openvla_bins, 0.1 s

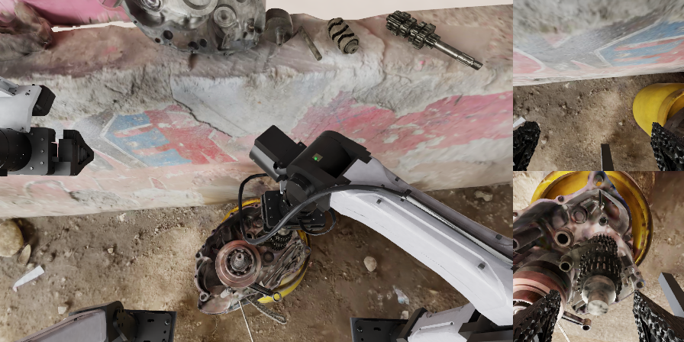R 57 105 550, -12 48 87, 99 -1 15, 63. L -330 -27 459, 4 0 100, 100 1 -4, 94. Camera 705, -2 -44 -90

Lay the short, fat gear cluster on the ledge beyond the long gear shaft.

127 130 132 126 129 127 173 128 128 128 128 128 128 255
